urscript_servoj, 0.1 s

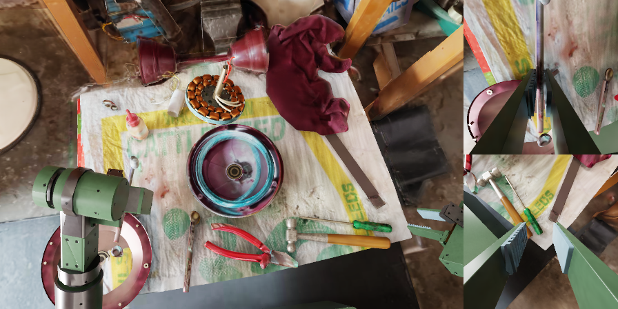R joints 113 -50 -99 -124 61 104 -7, 337 -323 129, 30 31 -90, 71 -70 0, 33. L joints -102 -107 112 -113 14 121 -4, 447 252 68, 14 -4 -99, -21 -98 1, 10. Camera 287 72 743, 34 -7 -94, -11 -99 4
servoj([1.9749, -0.8760, -1.7364, -2.1652, 1.0571, 1.8198, -0.1170]) # right
rq_move(156) # right
servoj([-1.7866, -1.8593, 1.9464, -1.9642, 0.2371, 2.1146, -0.0690]) # left
rq_move(227) # left

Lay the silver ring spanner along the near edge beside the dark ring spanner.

servoj([1.9736, -0.8711, -1.7360, -2.1609, 1.0585, 1.8178, -0.1241]) # right
rq_move(155) # right
servoj([-1.7646, -1.8547, 1.9910, -1.9837, 0.2399, 2.1238, -0.1013]) # left
rq_move(255) # left
